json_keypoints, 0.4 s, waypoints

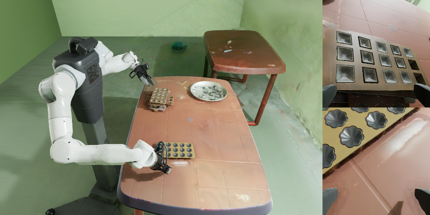R 490 -205 20, 27 51 -82, 89 -46 0, 82. L 241 404 115, 76 -39 -52, -11 -87 49, 82. Camera 658 -866 903, -20 77 -60, 97 26 0
{"right": {"points": [458.2, -266.1, 118.8, 444.8, -181.3, 20.5, 535.5, -228.9, 20.5]}, "left": {"points": [150.2, 451.4, 178.2, 235.4, 360.1, 140.2, 246.5, 448.8, 90.1]}}

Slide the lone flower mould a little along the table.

{"right": {"points": [459.1, -241.7, 112.7, 450.0, -155.7, 15.0, 538.6, -207.1, 15.1]}, "left": {"points": [140.4, 456.3, 175.4, 234.5, 369.8, 149.2, 231.4, 447.3, 82.3]}}
